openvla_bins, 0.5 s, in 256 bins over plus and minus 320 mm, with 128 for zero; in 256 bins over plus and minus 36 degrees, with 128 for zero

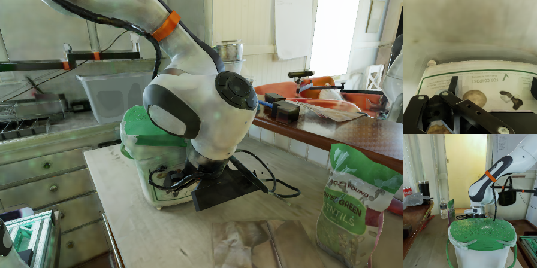R -25 140 599, -22 59 77, -90 19 -40, 88. Camera 386, -3 -94 -35

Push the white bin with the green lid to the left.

116 120 151 128 121 125 255
